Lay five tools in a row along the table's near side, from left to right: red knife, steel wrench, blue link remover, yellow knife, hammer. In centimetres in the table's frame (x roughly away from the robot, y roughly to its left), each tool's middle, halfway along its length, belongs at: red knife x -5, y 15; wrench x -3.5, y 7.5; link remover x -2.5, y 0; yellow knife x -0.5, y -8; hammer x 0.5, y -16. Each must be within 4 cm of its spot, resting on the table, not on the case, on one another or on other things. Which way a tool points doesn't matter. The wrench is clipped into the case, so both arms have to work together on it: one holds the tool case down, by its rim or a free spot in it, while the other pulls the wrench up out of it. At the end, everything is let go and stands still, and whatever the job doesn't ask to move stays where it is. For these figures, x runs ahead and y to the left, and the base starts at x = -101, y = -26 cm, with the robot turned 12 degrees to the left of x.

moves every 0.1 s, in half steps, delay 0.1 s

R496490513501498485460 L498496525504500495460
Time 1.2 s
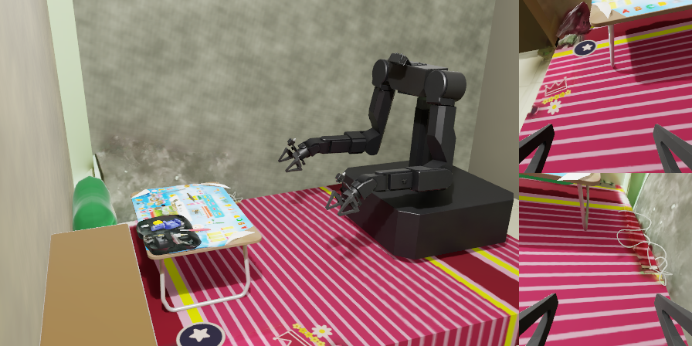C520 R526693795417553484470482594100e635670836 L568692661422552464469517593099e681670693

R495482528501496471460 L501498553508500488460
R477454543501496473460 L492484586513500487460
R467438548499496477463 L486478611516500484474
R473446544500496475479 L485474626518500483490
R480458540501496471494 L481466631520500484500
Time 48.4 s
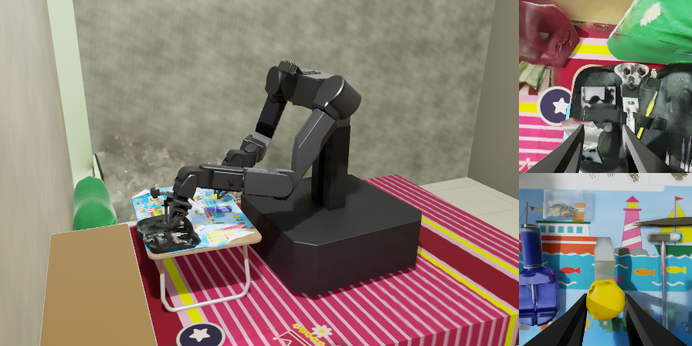C520 R454696703458589484463499593037e487659781 L419682613460589481456499590038e516650624

R508522493 L469544532503504495500
R510512494 L490550522503502495500
R511502492 L506540510501500494500
R511498492 L508524506501500494500
R511496492 L502508510
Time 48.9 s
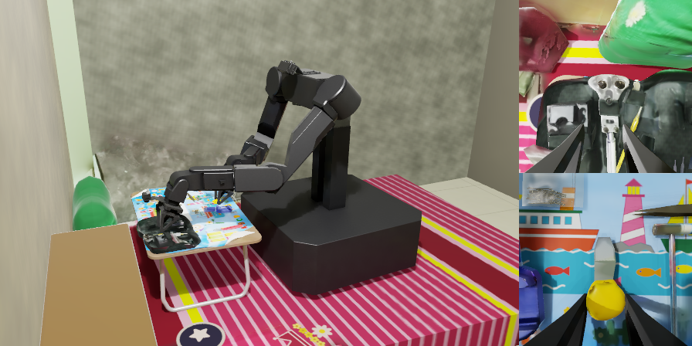C520 R454701703458590485464499593037e490660781 L413688617461590481457500590038e509645627

R511496492 L502506510
R511496492 L502506510
R511496492 L501506512
R510496494 L502506510
R508496493 L503506508
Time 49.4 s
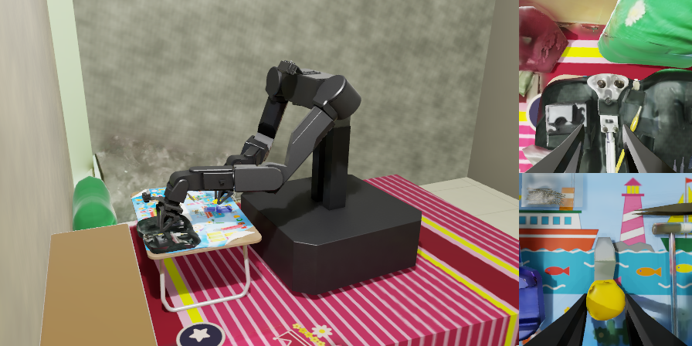C520 R454701703458590485464499593037e490660781 L412689618461590481458500591038e509645627

R504496495 L504506502
R501496498
hold
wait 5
R497498501500500500520
R497498501500500500520
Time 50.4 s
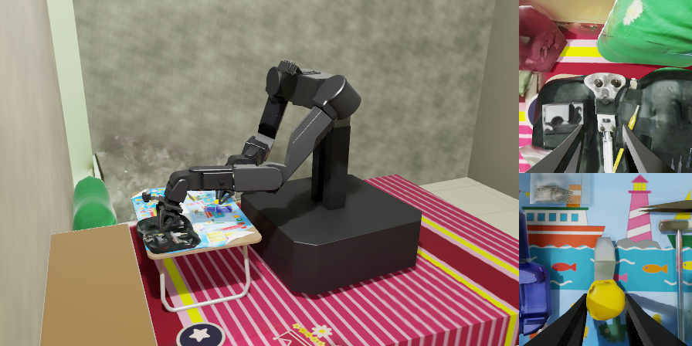C520 R455700702459590484464500593037e491661781 L412689619461590482458500591038e509645628

R497498501500502500519
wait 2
R496498500
hold
R496472500 L504504502500496500500
R497448501 L510510503500494500500
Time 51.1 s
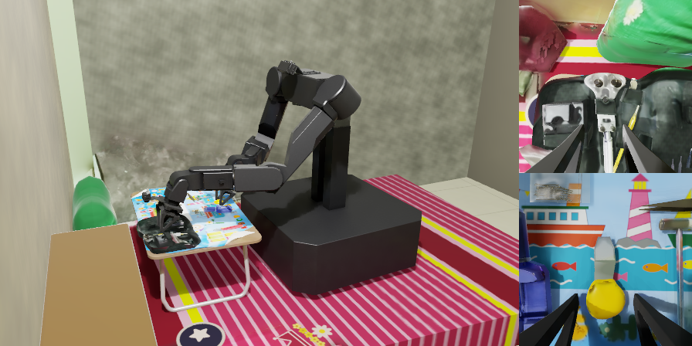C520 R456700703460590485464500593056e490660780 L412689618461590481457500590038e509645628

R481420475496496505500 L508516506502494501500
R459410460497494507500 L508526511
R432436430492484512460 L507530512
R418468403489472513460 L507530508e499498497
R414498401493472510460e439478442 L508524506e499496493
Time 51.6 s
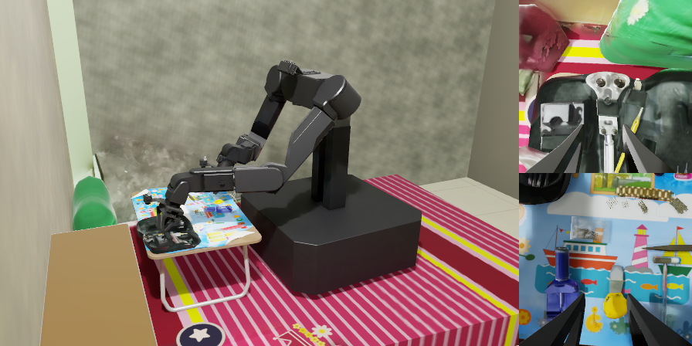C520 R449686693458588478455501589032e479657775 L413691619460589480455500589038e509646629

R404504403493476510479 L507512499
R400504408497476512500 L504502491
R406508404495476511500 L504502491
R403508405493476510500 L503502493
R401510411496476509500 L503500495
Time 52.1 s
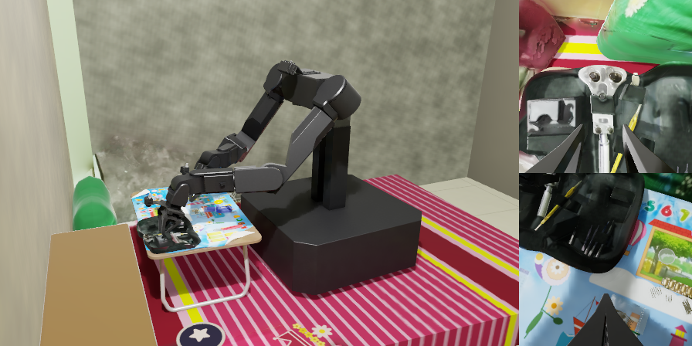C520 R430685667459581458431503572000e467651761 L413693620461590481455500589038e509646628

R397510413496478509500
R398510411497478507500
R409518421501490503500 Le496490489
R416528431 Le495490487
R448550455504504497500 L500496491
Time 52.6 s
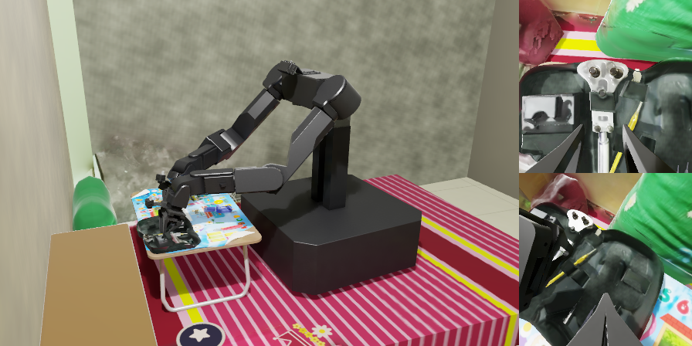C520 R408685644462575445418500557000e456642743 L414695620462591482455499589038e509645627

R469568481506504496500 L498496495
R487566505506504496500
R489556514506506496500e511508481 L497498501
R495530506 L497496501
R502522496 L497496501
